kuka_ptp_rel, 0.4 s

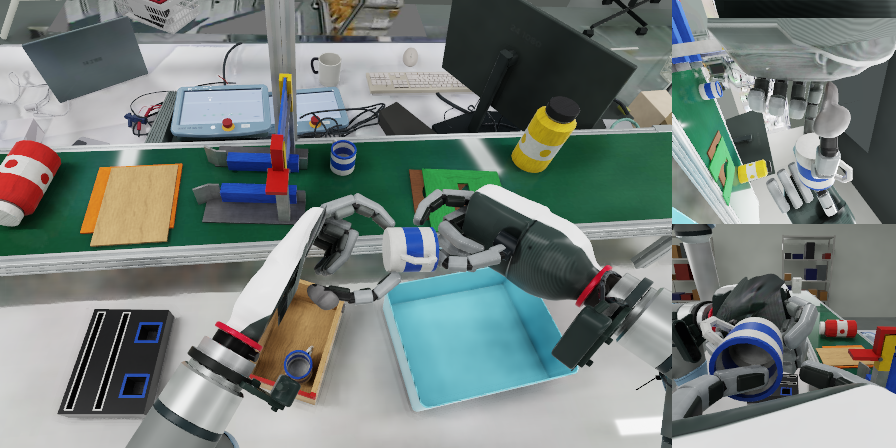R joints 32 -97 124 -11 -295 -208, 443 -132 418, -1 100 0, 100 1 1, 23, tips -26 100 206, -24 141 209, -33 93 138, -54 91 136, -77 93 132. L joints -5 -122 -108 -184 320 -118, 416 -77 419, 3 -100 1, 96 3 26, 53, tips 5 92 203, 6 165 203, 21 107 130, 41 110 127, 63 116 119. Camera 182 11 825, 56 -6 -83, -4 -100 5

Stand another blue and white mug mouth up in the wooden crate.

R: PTP_REL {A1 -0.39, A2 0.27, A3 0.03, A4 -0.25, A5 -0.37, A6 -0.12}
R: GRIP(30.1)
L: GRIP(0.0)
